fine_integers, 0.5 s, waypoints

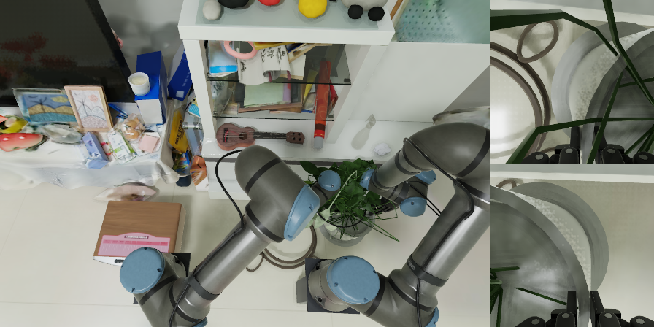R 321 -547 233, -15 23 -96, 7 -97 -24, 15. L 307 -349 235, -6 -24 -97, 7 -97 24, 15. Camera -87 2 1426, 47 2 -88, 4 -100 0
32103,-54654,23290,-28943,-1244,2026,1515,30729,-34926,23453,28929,946,-1045,1499

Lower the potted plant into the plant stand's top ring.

31920,-53780,24471,-28929,-1244,2043,0,30525,-34187,24754,28899,952,-1055,0
